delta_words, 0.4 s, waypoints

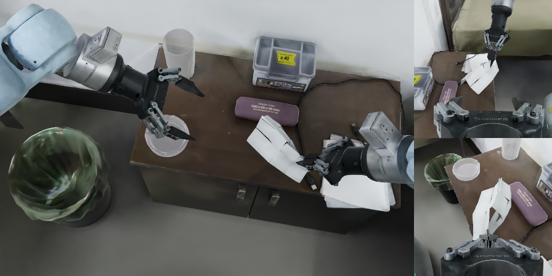R 185 835 310, -52 81 28, 56 8 82, 3. L -16 737 361, 78 61 -13, -18 1 -98, 88. Camera 1384, 0 92 40, 100 0 0

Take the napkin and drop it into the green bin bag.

R left 21 up 14 away 16 tipaway 4 ccw 14 tipleft 2 close 3 L left 1 tipaway 0
